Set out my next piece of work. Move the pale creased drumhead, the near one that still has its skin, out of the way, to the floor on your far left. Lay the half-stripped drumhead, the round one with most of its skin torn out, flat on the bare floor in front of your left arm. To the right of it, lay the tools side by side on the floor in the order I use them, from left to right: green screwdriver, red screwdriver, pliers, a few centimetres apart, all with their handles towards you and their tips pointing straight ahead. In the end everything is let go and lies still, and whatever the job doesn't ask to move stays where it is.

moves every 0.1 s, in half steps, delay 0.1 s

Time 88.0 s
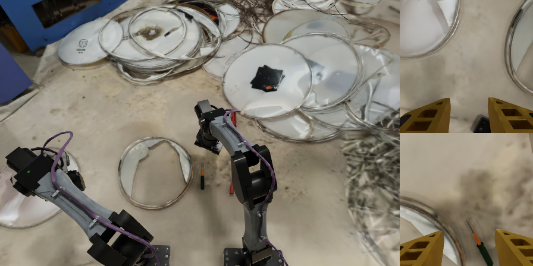C556 R511715378498599516591509459046 L402684323485595528591503541032

R544472573518474488500
R550472587520472488500
R544474569518478488500
R546474567516476488500
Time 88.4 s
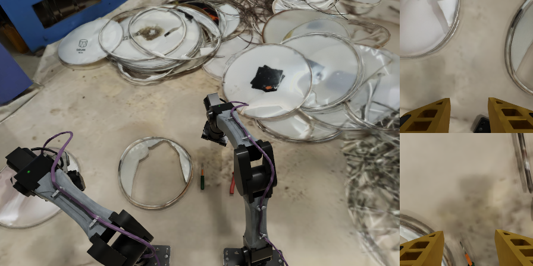C556 R519715388498598521594509466046 L402684323485595528591503541032

R544472571516474488500
R552472585518472488500
R543474561514478488500
R547478557512476488500
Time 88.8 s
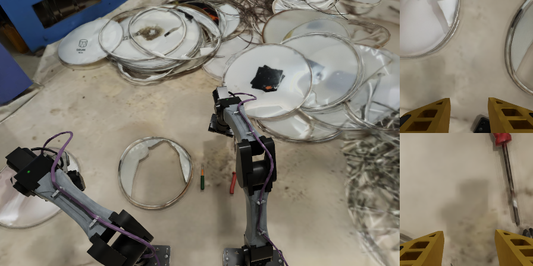C556 R524715398499597525596508473046 L402684323485595528591503541032

R547478561510474488500
R554478573510470488500
R545480551506476490500
R545486543504476490500
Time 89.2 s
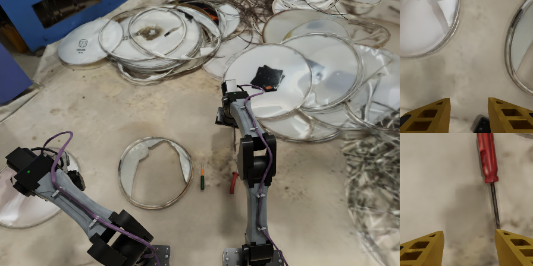C556 R532715408500595530598506480046 L402684323485595528591503541032

R535488541504474490500
R531490549504474492500
R531492543504476492500
R523490525502480494500
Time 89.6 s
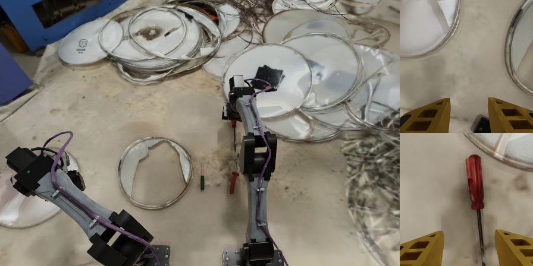C556 R539716417501595532599503487046 L402684323485595528591503541032

R512494512502484494500
R502496512502486496500
R496498516504486496500
R496498518506488496500
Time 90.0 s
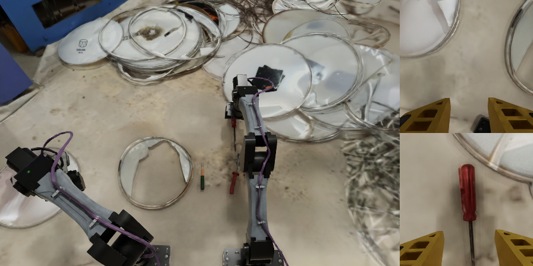C556 R543718421502595532600501492046 L402684323485595528591503541032

R498498516506490496500
R498492520508490496500
R497494524510490496500
R497494528512490496500
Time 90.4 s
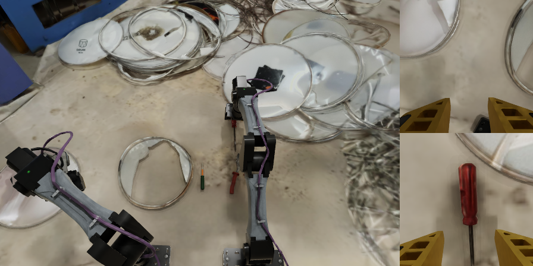C556 R543722421502595531600501493046 L402684323485595528591503541032

R497486528512490496500
R497480524512492496500
R498478522512492496500
R498474520512492496500
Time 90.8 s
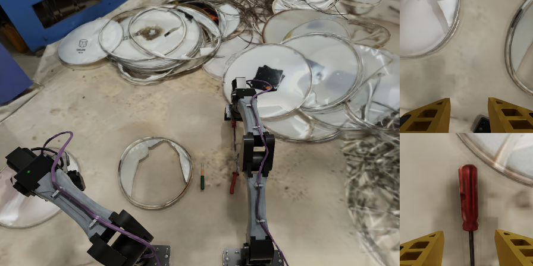C556 R542723422502595531600501493046 L402684323485595528591503541032

R498476520510492496500
R498476518510492496500
R498476516510492496500
R498476514510492498500
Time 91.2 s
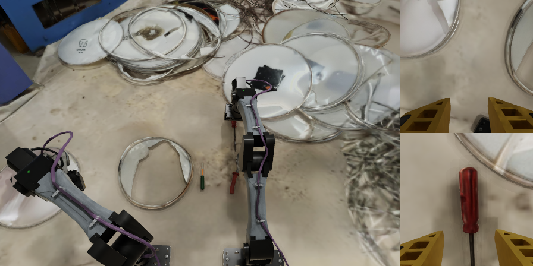C556 R542723423502595532600501493046 L402684323485595528591503541032

R496476514508492498500
R498478514508492498500
R498476514508492496500
R498476514508492496500
R498476512508492496500
R498478512508492496500
R498478512508492496500
R498478512508492496500
R496478512508492498500
R496478512508492498500
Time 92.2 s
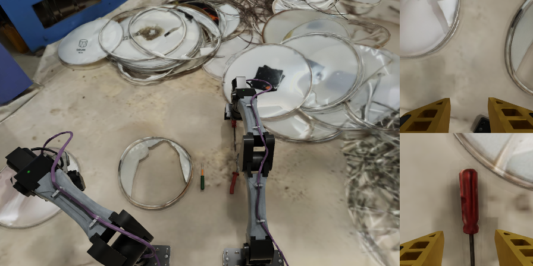C556 R542723423502595532600501493046 L402684323485595528591503541032

R498478512508492498500
R498506510504494498500
R500534508
R502558510502496498500
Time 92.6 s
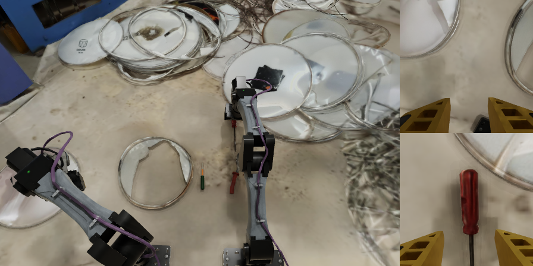C556 R542724423501594533600500495046 L402684323485595528591503541032

R504568510
R504542520506496498500
R504530522508498498500
R504528518506498498500
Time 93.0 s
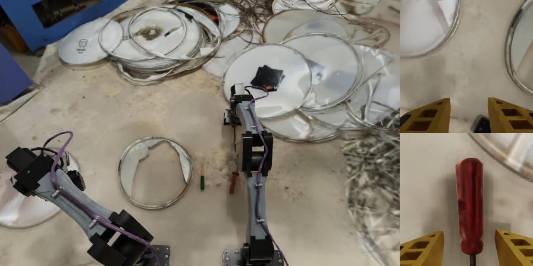C556 R542734423502595531600500495046 L402684323485595528591503541032

R504530514
R504532510
R504524508
R504528504
